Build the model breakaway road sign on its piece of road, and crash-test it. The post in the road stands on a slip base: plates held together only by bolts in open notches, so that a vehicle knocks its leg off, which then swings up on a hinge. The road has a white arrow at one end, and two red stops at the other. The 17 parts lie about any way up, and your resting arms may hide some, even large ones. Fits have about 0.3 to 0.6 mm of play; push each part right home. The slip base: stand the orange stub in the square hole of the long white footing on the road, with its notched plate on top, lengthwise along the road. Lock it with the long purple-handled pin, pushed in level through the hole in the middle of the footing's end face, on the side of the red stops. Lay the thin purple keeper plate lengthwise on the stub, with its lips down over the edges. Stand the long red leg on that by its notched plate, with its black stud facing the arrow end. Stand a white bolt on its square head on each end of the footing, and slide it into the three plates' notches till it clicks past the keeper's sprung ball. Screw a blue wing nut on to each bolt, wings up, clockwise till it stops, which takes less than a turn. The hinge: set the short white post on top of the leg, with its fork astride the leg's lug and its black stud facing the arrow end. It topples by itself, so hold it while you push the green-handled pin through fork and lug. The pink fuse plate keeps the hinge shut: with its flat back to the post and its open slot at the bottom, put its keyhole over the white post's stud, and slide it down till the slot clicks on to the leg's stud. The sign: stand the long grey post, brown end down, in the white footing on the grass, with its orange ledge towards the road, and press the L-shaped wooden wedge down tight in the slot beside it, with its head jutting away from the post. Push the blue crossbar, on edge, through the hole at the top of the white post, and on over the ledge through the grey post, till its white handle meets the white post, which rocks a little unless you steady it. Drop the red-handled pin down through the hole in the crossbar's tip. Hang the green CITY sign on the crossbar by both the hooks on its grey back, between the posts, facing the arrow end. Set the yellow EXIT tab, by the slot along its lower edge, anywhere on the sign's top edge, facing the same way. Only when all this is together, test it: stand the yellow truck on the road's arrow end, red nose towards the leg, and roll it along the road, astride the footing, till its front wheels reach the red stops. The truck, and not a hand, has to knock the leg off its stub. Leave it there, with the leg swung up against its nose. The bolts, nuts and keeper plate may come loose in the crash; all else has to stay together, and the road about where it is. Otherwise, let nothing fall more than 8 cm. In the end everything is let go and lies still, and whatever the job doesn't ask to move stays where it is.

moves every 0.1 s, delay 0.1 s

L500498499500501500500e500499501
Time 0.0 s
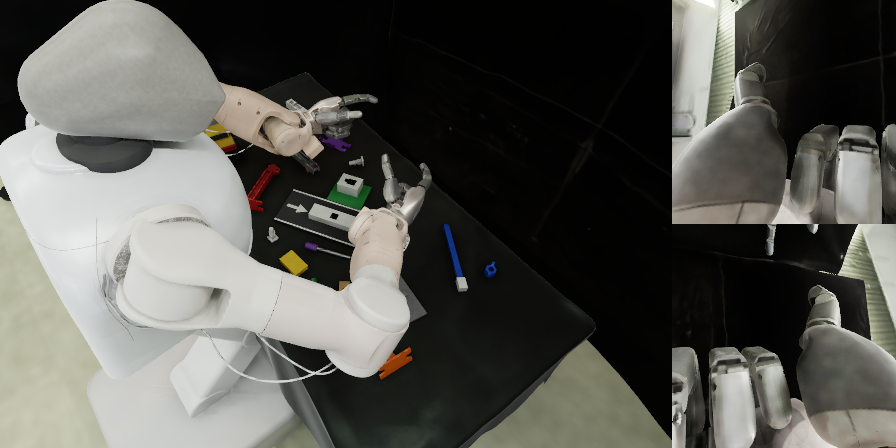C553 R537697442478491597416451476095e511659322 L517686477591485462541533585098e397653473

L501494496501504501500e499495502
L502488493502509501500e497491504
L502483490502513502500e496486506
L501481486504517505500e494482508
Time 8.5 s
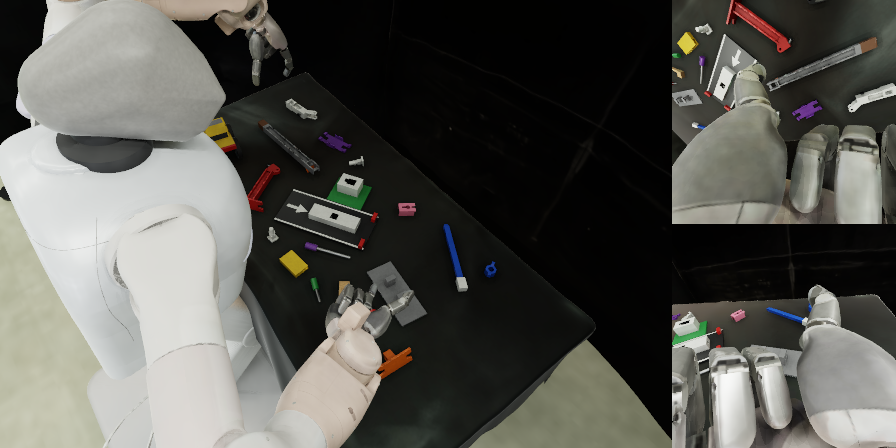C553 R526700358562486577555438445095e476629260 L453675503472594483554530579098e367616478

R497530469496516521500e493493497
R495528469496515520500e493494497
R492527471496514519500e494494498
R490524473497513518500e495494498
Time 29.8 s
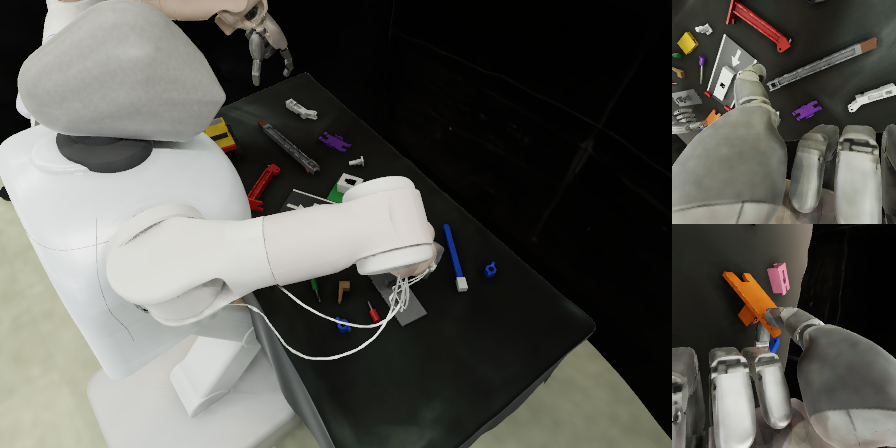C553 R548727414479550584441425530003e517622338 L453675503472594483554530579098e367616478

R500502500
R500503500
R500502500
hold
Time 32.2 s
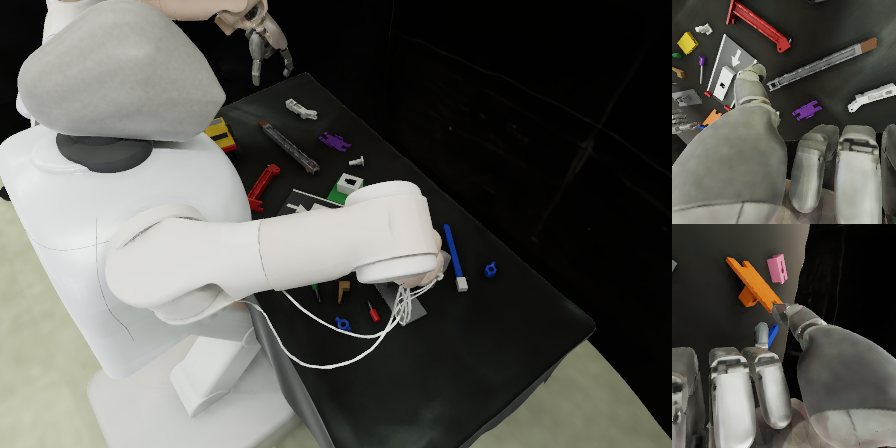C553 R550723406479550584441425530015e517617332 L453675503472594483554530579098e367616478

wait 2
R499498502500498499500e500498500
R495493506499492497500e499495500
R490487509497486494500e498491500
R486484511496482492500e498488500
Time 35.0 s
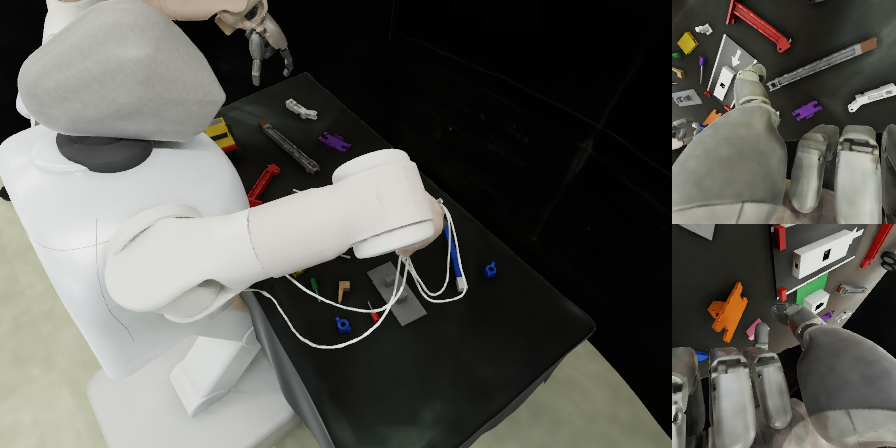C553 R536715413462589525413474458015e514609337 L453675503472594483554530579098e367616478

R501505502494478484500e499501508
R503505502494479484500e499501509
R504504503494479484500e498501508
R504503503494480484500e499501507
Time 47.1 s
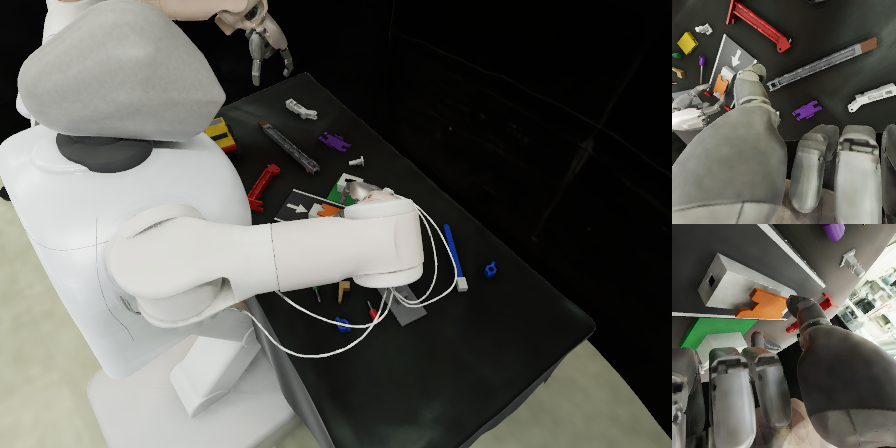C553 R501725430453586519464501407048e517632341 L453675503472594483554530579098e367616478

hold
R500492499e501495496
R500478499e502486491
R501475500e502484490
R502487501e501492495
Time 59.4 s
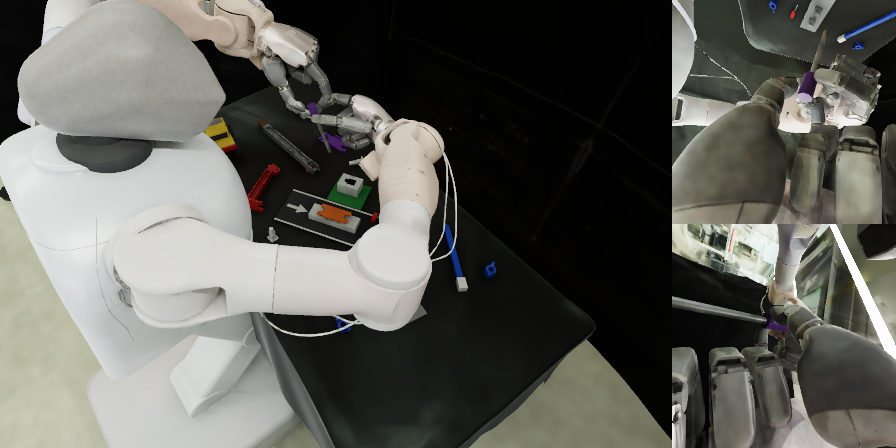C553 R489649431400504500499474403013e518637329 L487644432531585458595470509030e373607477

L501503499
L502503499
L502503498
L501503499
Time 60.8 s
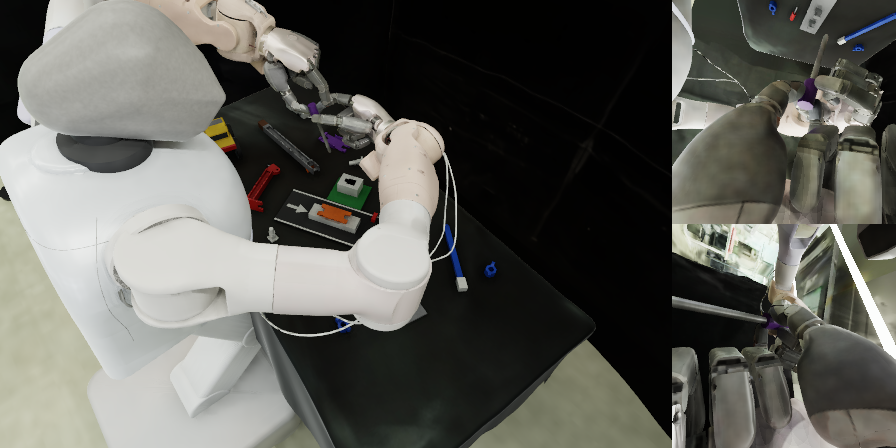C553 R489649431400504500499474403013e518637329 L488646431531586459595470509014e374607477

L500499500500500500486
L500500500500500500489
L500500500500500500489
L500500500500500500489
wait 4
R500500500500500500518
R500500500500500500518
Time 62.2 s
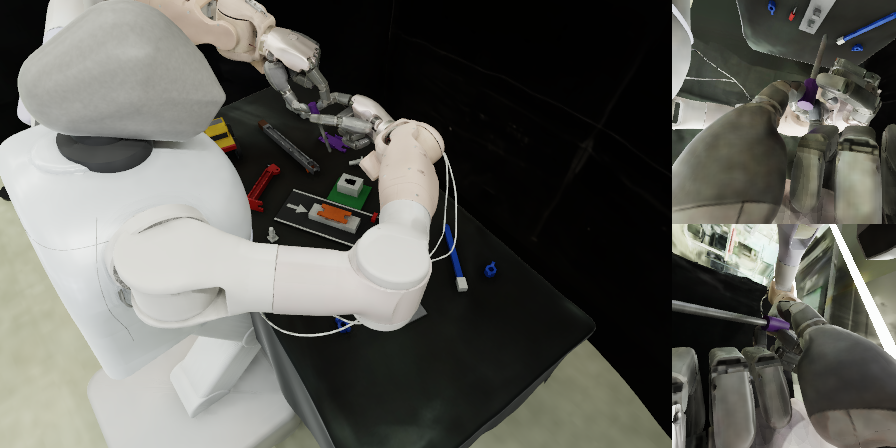C553 R489649431400505500499474403027e518637329 L488646432531586459595470509013e374607477

hold
R502500501
R504499501
R506499500
R507499499
R506499499
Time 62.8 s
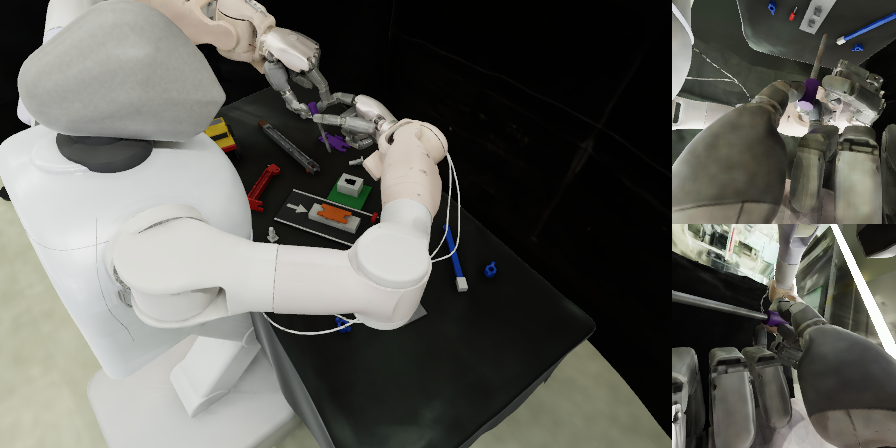C553 R491649431400505500498474404027e518637329 L488646431531586459595470509013e374607477

R504499500
R504499500e499507502
R505499500e499507501
R505501500
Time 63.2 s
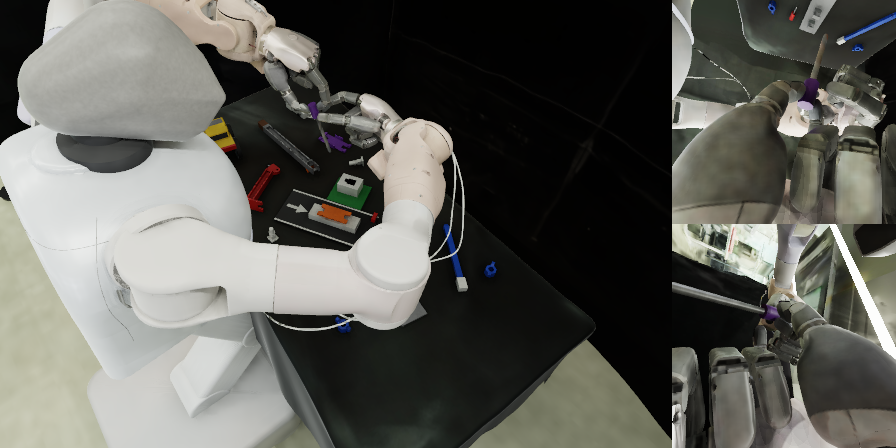C553 R493649431400505500499474403027e518638330 L488646431531586459595470509013e374607477

R504500500
R503499500
R503499500
R503499499
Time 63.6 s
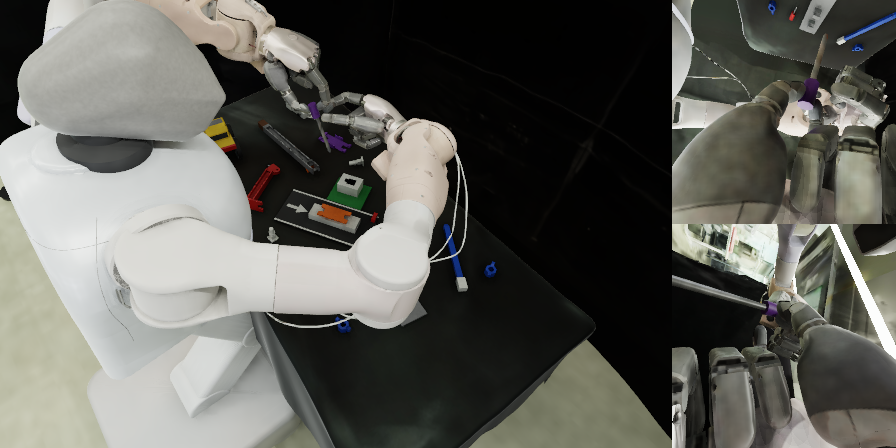C553 R495649431400505500498474404027e517639330 L488646431531586459595470509013e374607477

R503499499
R504499500
R504499500
R503499500
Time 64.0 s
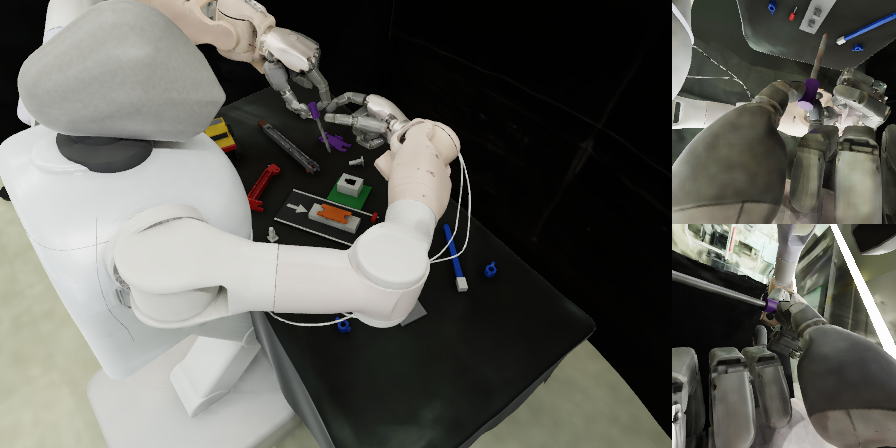C553 R496649431400505500498474404027e517639331 L488646431531586459595470509013e374607477

R503499500e499506502
R504499500e499507502
R504501500
hold
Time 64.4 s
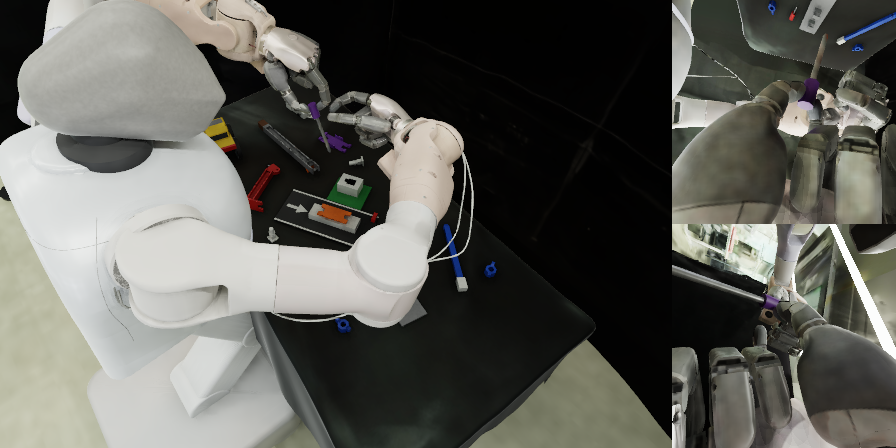C553 R498648431400505500498474403027e517640331 L488646431531586459595470509013e374607477

hold
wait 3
R508513498497504492500e502494493
R531540492490514475500e504481476
R555556483487522463500e503473463
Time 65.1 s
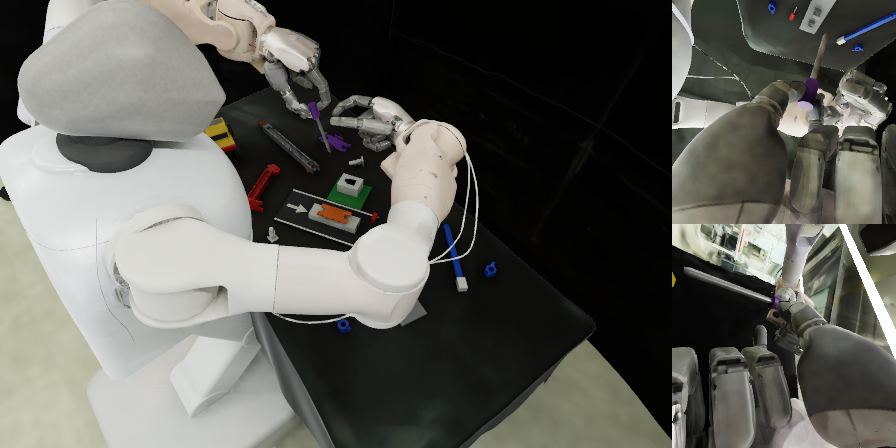C553 R501654430401516505490470405027e517639329 L488646431531586459595470509013e374607477

R550541482491518471500e501479469
R523515491497508489500e500492486
R505502498
hold
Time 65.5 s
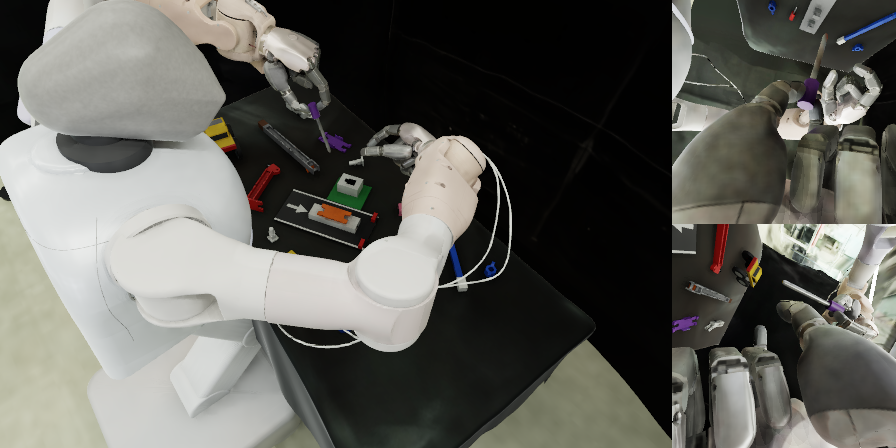C553 R516667425414547520462468413027e518632320 L488646431531586459595470509013e374607477

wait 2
R485519502498497498500e500503505
R444564504494487494500e500512517
R397603494493475492500e499523530
R369609473496467494500e496529535
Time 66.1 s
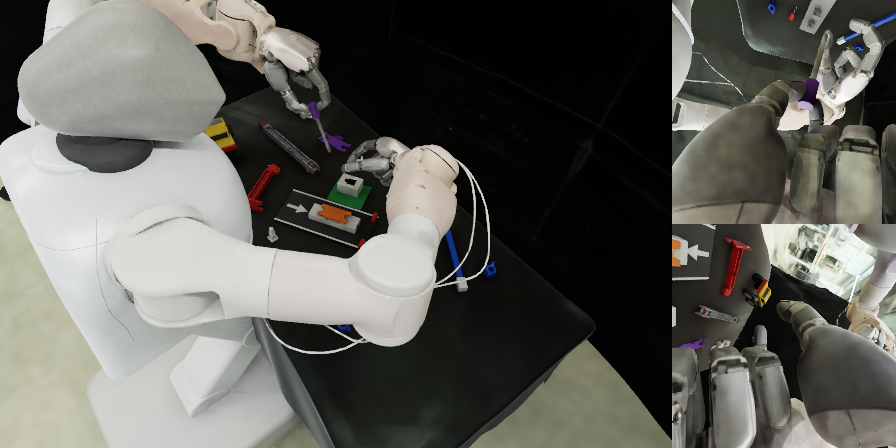C553 R499687426415553505472465410027e518635324 L488646431531586459595470509013e374607477

R421558478499480498500e496517520
R434538474501483501500e496514516
R435536471502483501500e495514516
R465516483501491501500e497508508
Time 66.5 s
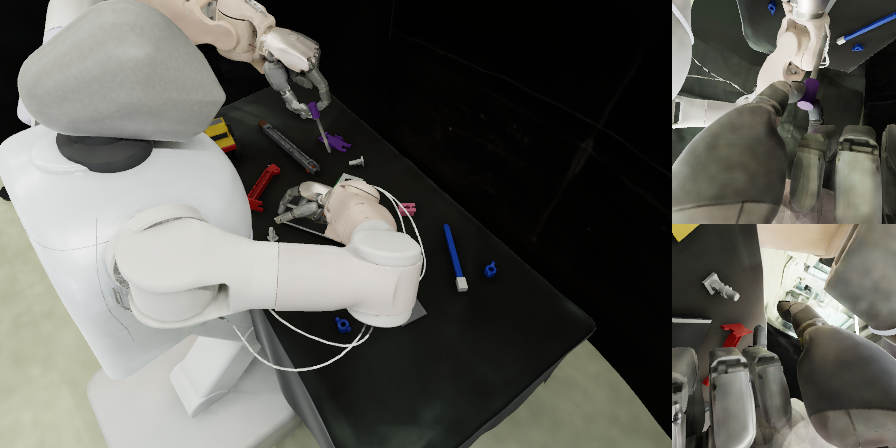C553 R462714414420556477502465406027e516643333 L488646431531586459595470509013e374607477

R495502498
hold
hold
hold
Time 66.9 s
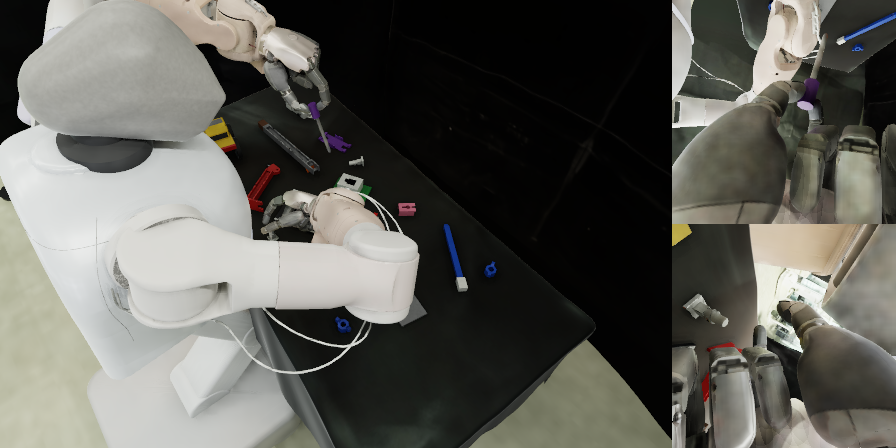C553 R456717412421556474507466406027e516644335 L488646431531586459595470509013e374607477

hold
R502500500501499499500e500499499
R506499499505498495500e502494498
R512498499510496490500e503486496
R519496499514494485500e504481494
R522493499518491482500e504477491
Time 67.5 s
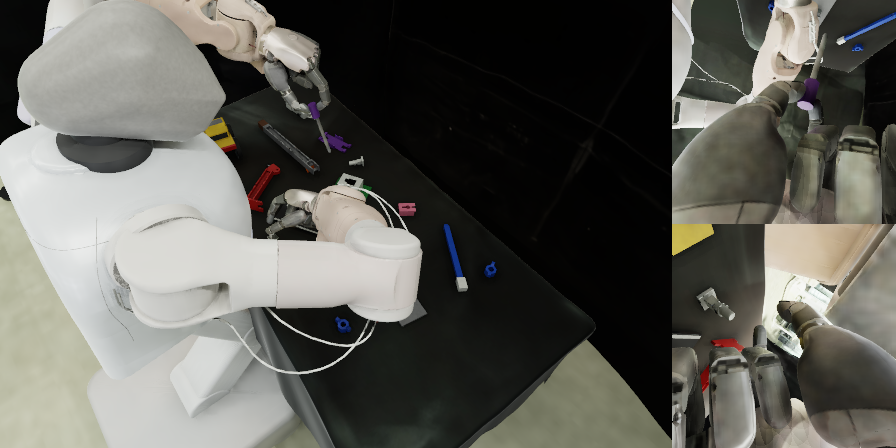C553 R460716411430567477508475403027e517640334 L488646431531586459595470509013e374607477

R524489499521489481500e504474490
R524485498522486480500e503471487
R523481497523484479500e501470486
R518478495524482481500e500470484
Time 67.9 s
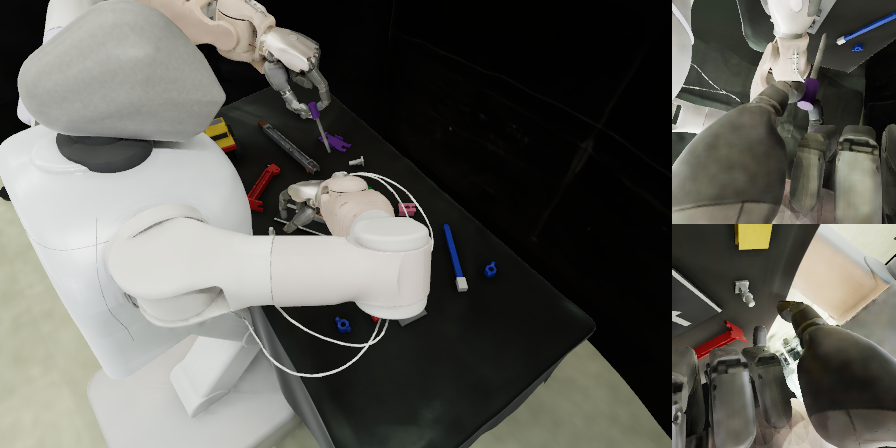C553 R470711411457590492524503403027e518629329 L488646431531586459595470509013e374607477

R514476493523481482500e498472483
R510476492521481483500e497475482
R507478491518481486500e496478483
R503481489515482488500e496481485
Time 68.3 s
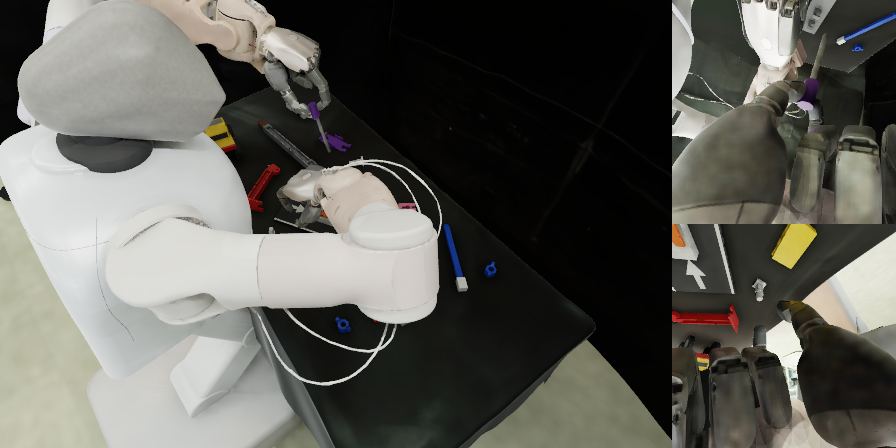C553 R476702407481597515554523419027e517618322 L488646431531586459595470509013e374607477

R501484490512485490500e496485487
R500488492509489493500e497489490
R500494495505493496500e498494494
R500498498e499498498
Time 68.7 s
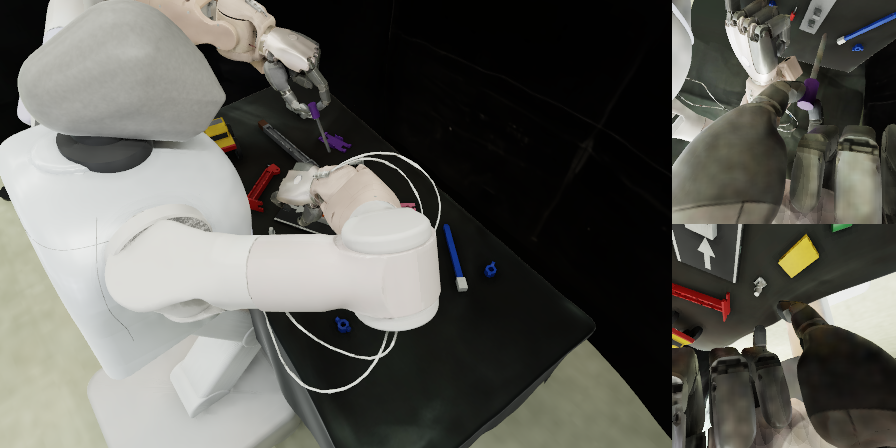C553 R476696404490595528572527436027e516612317 L488646431531586459595470509013e374607477

hold
hold
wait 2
L500505500499500503490e503500500
L500520500495500510490e511500501
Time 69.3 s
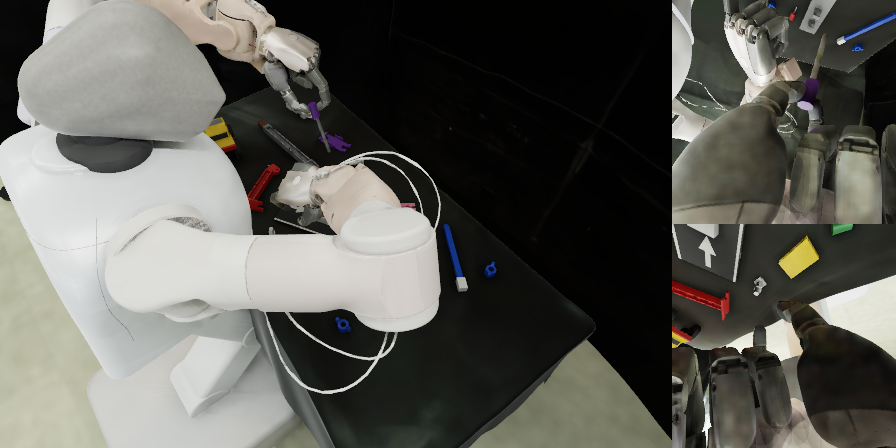C553 R476696403490595529573527437027e516611317 L488646431531586459595470509013e375607477

L499538498491500519490e522501502
L495553495487500526490e531503502
L491561491484501531490e539506500
L487564487482501535490e545510498
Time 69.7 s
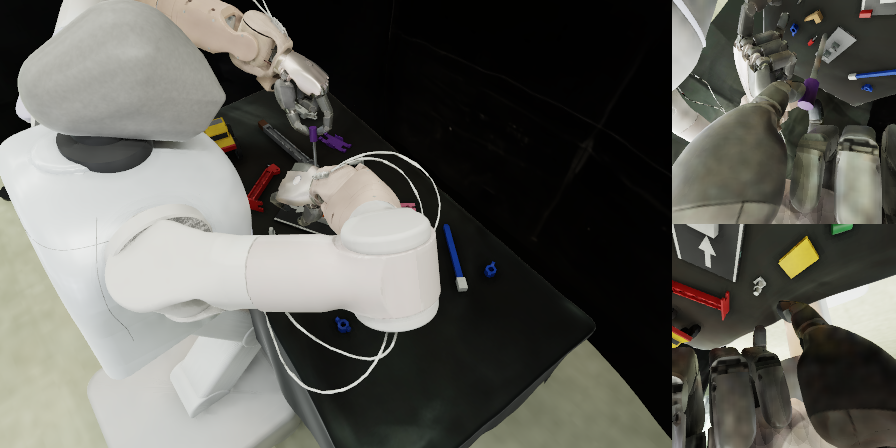C553 R476696403490595529573527437027e516611317 L487664430504583445599503511013e385608477

L484562482480500537490e549514495
L483557478479500537490e550519492
L485549475479500534490e549523489
L488540474479499531490e546525485
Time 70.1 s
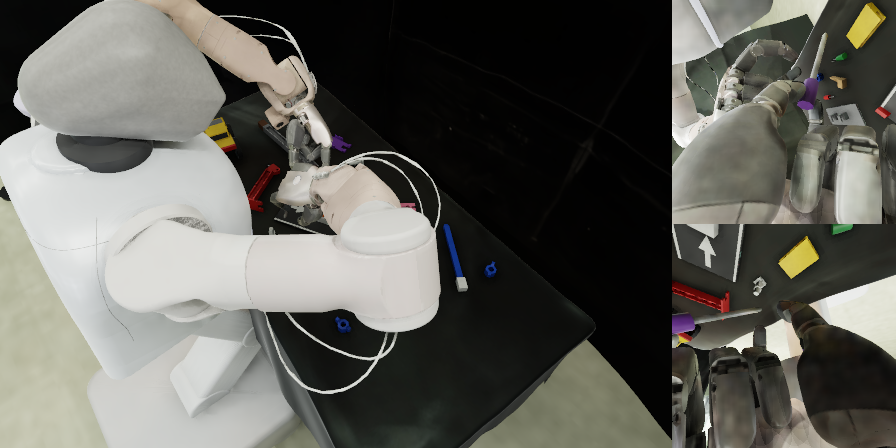C553 R476696403490595529573527437027e516611317 L480690423465553423583556502013e404615475

L492531475481498527490e540526483
L497524477484498522490e534525483
L500518480486498517490e527522484
L501512484490499512490e520517487
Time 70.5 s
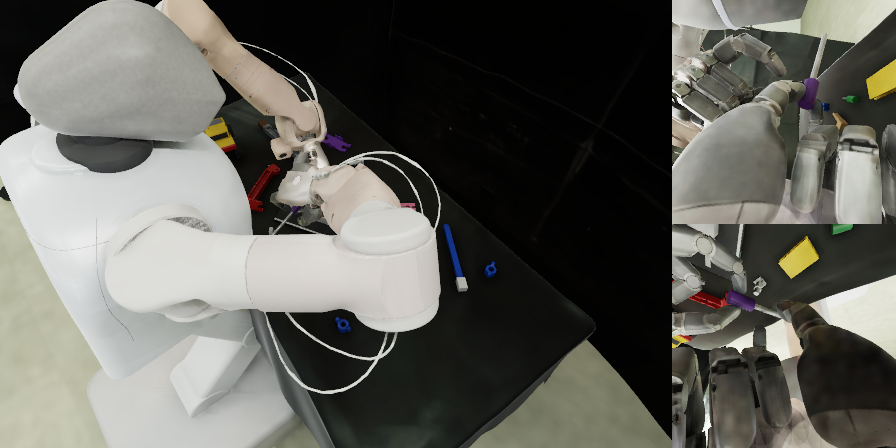C553 R476696403490595529573527437027e516611317 L478702413455515412557581485013e420625469

L500506491494500507490e511510492
L500502496498500502490e504503497
L500500499
hold
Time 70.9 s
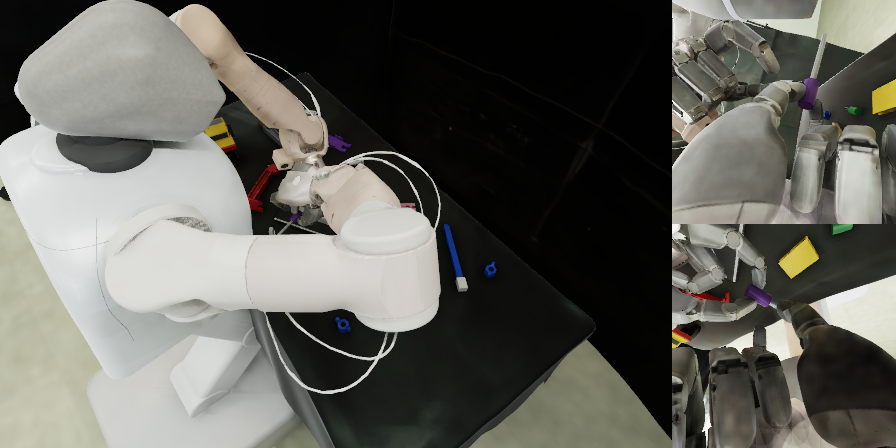C553 R476696403490595529573527437027e516612317 L478704410454505411550584479013e425629466

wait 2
R500504502
R499508503
R499509504
R499508504e499492515
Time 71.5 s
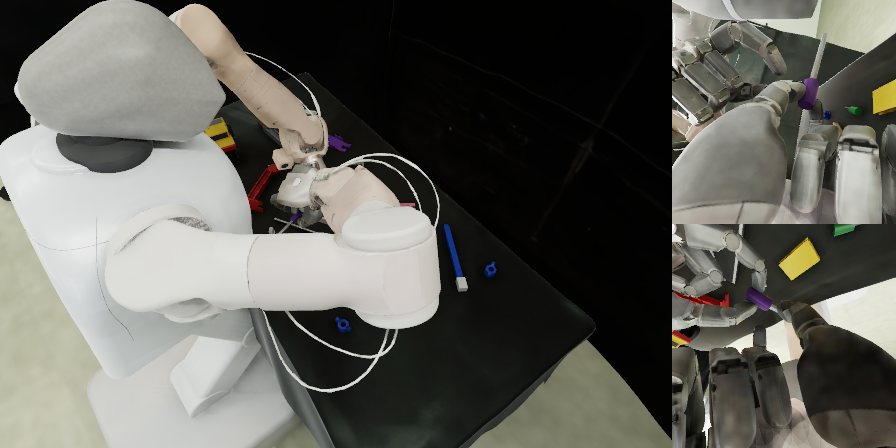C553 R476698404490595528573526437027e516612319 L478704410455505411550584479013e425629466

R499506503e498490516
R499505503
R500505502499500500500
R500505502
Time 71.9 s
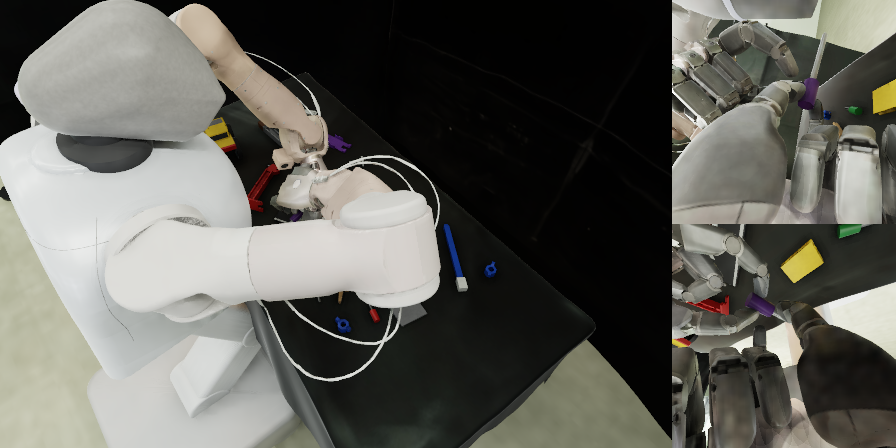C553 R476700405490595528573526437027e516610323 L478704410455505411550584479013e425629466

R499505502
R499504502e498494510
R500503501e498493510
R500503501
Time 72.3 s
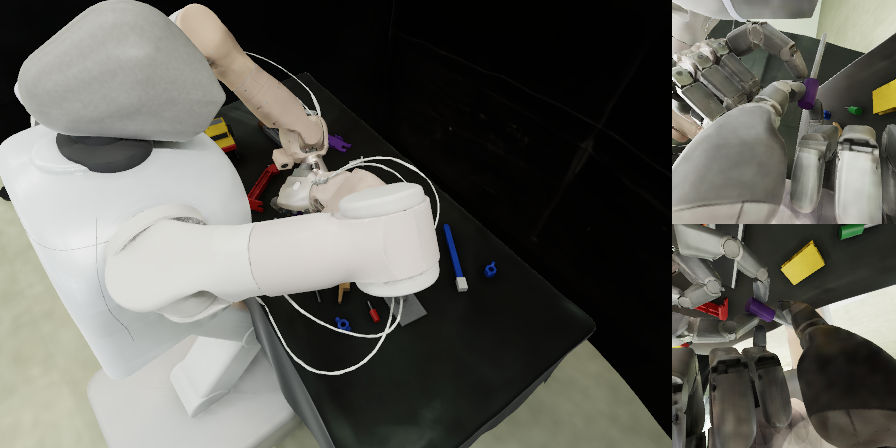C553 R475702406490596528574526437027e516610326 L478704410455505411550584479013e425629466

R500504502
R500504502
R499503502
R499502501e498496507
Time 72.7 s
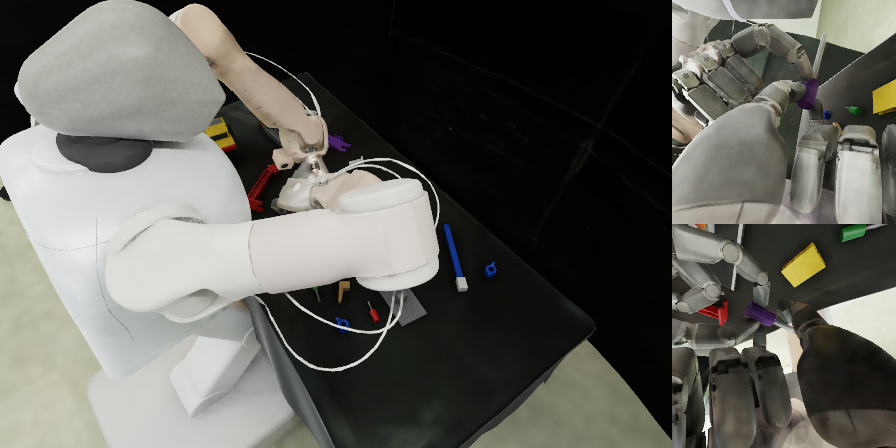C553 R475704406490596527574526437027e516610328 L478704410455505411550584479013e425629466

R500502501e498495507
R500502502
R500503502
R500504501
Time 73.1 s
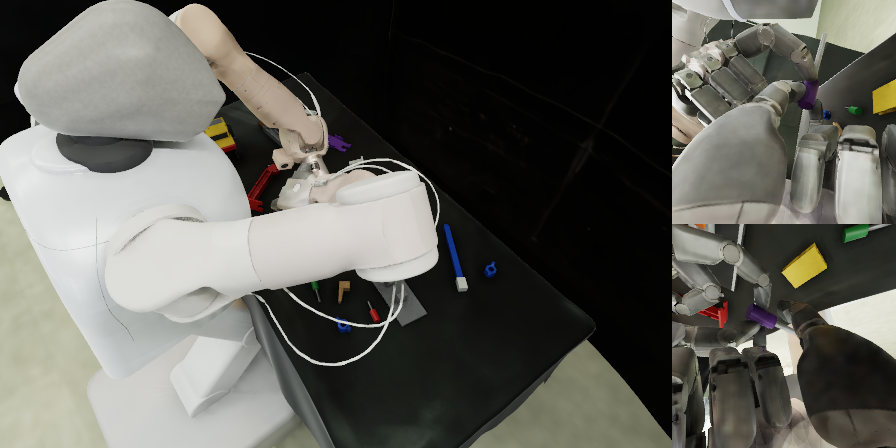C553 R475705406490596528574526437027e515609330 L478704410455505411550584479013e425629466

R500504501
R500502502
hold
hold
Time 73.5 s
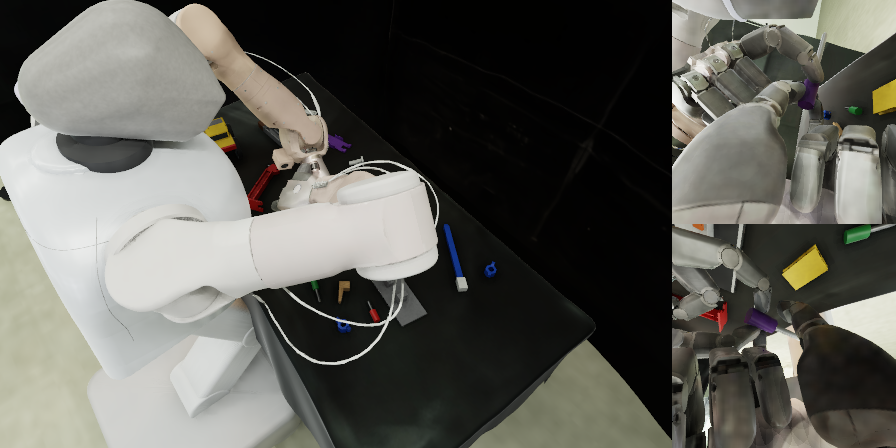C553 R475706407490596527574526437027e515610331 L478704410455505411550584479013e425629466

R500500500500500501486
R500500500500500501486
R500500500500500500495
hold
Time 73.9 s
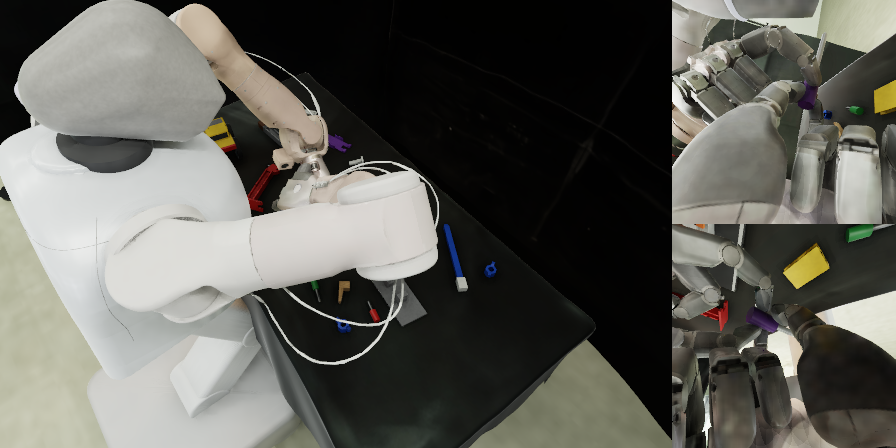C553 R475706407489595528573527437015e516610331 L478704410455505411550584479013e425629466

hold
hold
R500501500500500500486
R500501500500500500486
R500500500500500500489
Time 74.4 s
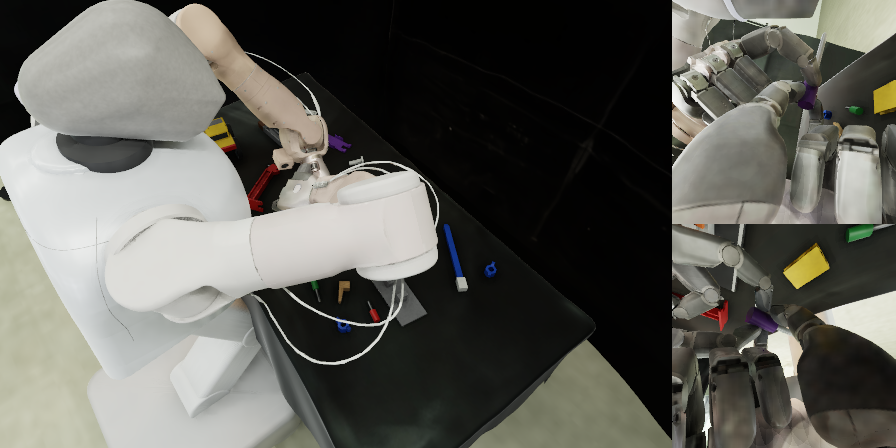C553 R475706407489595528573527437013e516610331 L478704410455505411550584479013e425629466

R500500500500500500490
R500500500500500500490
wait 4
L500500500500500500517
L500500500500500500517
L500500500500500500513
hold
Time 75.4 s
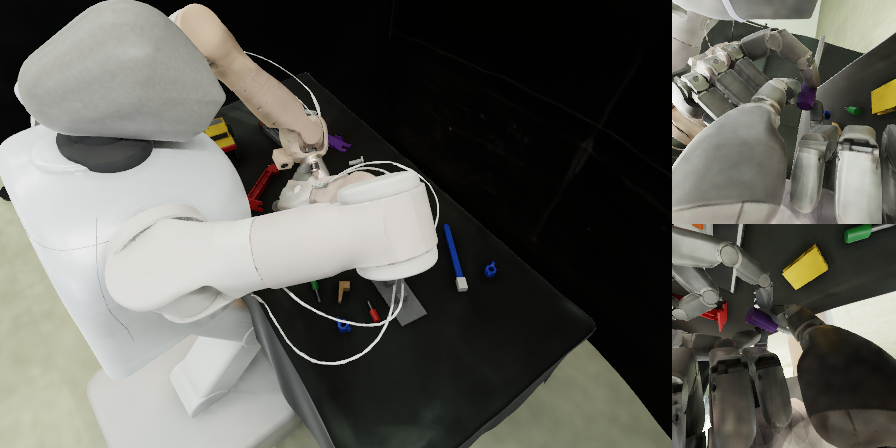C553 R475706407489596527574526437013e516610331 L478705410454505411549584479024e425629466

hold
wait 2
L502499501
L503499503
L503500506
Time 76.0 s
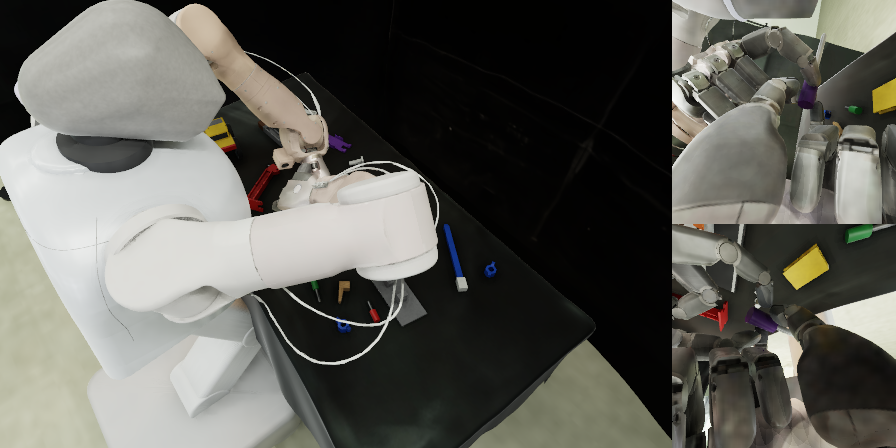C553 R475706407489595528573526437013e516610331 L478704410455505411550584479025e425629466

L503500507
L502500506
L501500504
L502501504
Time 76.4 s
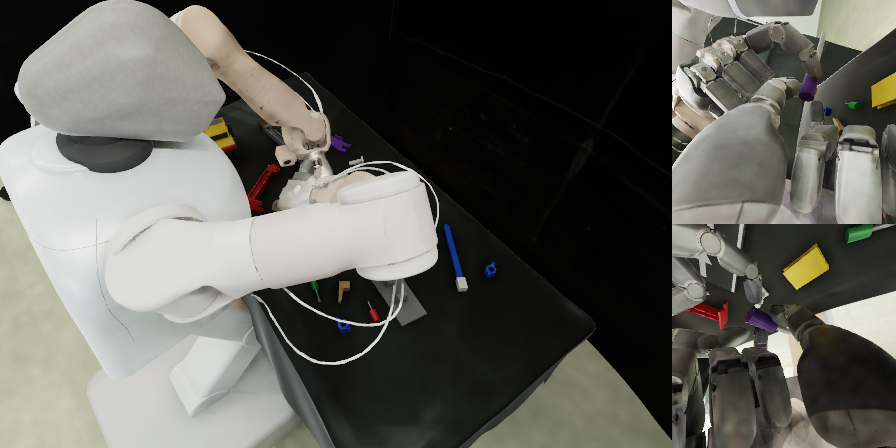C553 R475706407489595528573527437013e516610331 L479704413455505411550584479025e425630465

L502501504e497506502
L502500504e496506503
L501500505
L501500504
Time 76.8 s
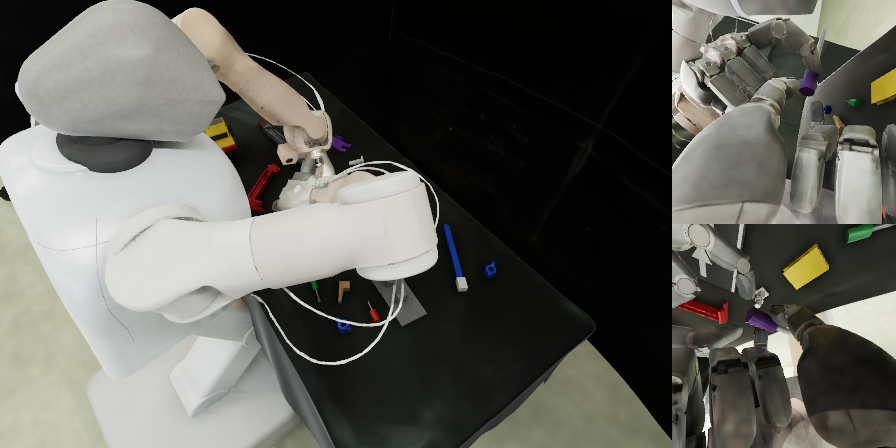C553 R475706407489595528573527437013e516610331 L480704414455505411550584479025e424631466

L501501504
L501501504
L501500503
L502500503
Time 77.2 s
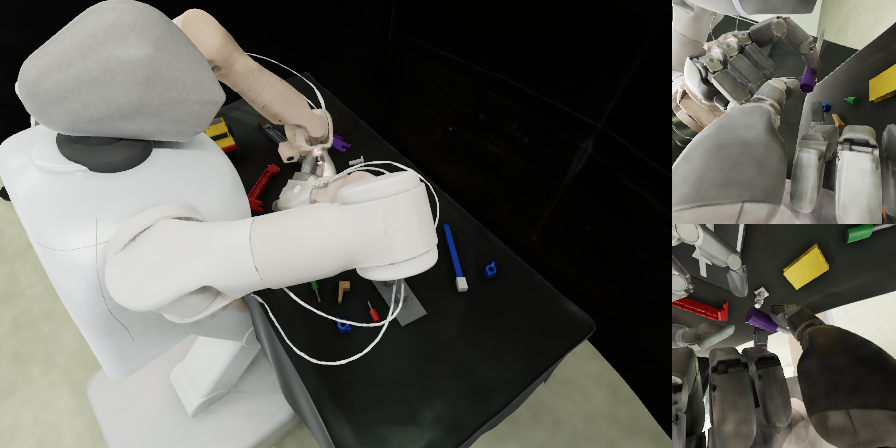C553 R475706407489595528573527437013e516610331 L481704416455505411550584479025e424632466

L501500503
L501500503
L501500504
L501500504
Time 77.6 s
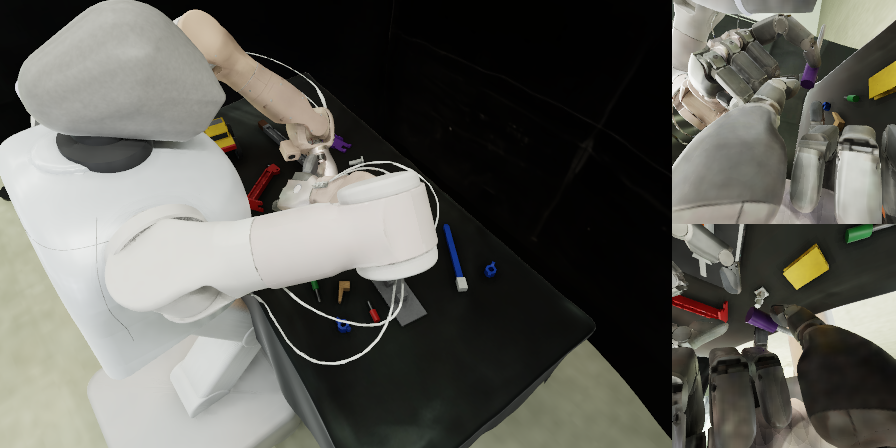C553 R475706407489595528573527437013e516610331 L482704417455505411550584479025e425632466

L501500504
L501500502
hold
hold
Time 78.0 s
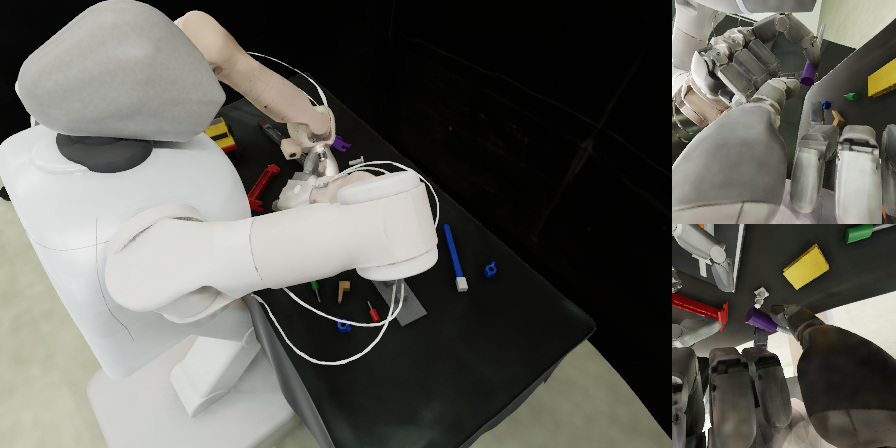C553 R475706407489595528573527437013e516610331 L482704418455505411550584479025e425632465

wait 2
L499502501e499500501
L498507503503498499500e496499503
L497512506507496498500e492496506
L496516510509494497500e488495509
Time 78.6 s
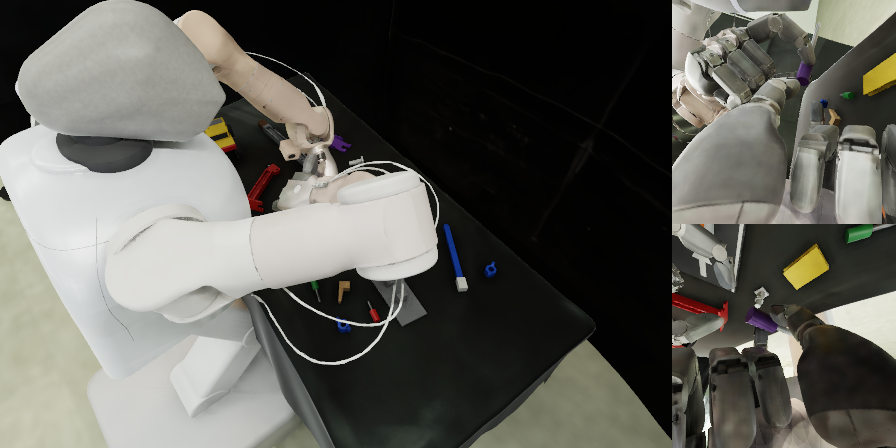C553 R475706407489595528573527437013e516610331 L482706419456508410551584483025e424632466

L495518512511492497500e484494511
L495521515514490497500e481492512
L496520518515489496500e479492512
L495519519515487496500e477492513
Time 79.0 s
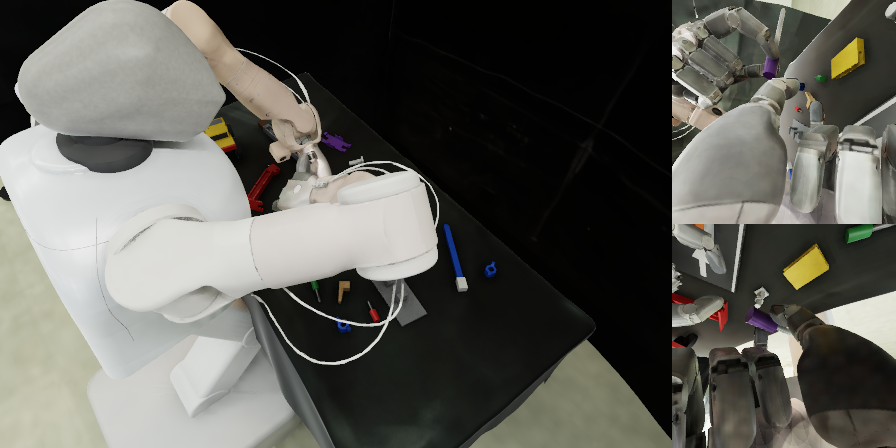C553 R475706407489595528573527437013e516610331 L480714424469527409556583505025e417629471

L494517520515485497500e475492512
L494514521514484498500e474492511
L494510522514484498500e474493510
L493507521513484498500e474493509
